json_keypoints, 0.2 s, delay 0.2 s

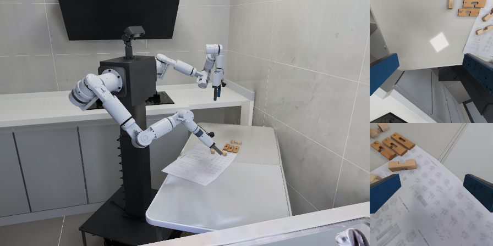R 514 30 82, 55 42 -72, 61 -79 0, 94. L 417 409 288, -2 0 -100, 1 -100 0, 94. Camera 846 -1413 778, -32 88 -34, 94 34 0
{"right": {"points": [448.5, -20.9, 168.6, 479.3, 74.7, 81.8, 549.4, -15.2, 82.3]}, "left": {"points": [419.9, 408.6, 407.8, 417.5, 351.6, 287.8, 416.8, 465.6, 287.8]}}

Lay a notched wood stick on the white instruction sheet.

{"right": {"points": [466.0, 52.0, 139.5, 492.7, 158.9, 65.2, 573.0, 77.9, 65.1]}, "left": {"points": [419.9, 408.8, 407.8, 417.3, 351.9, 287.8, 416.6, 465.9, 287.9]}}
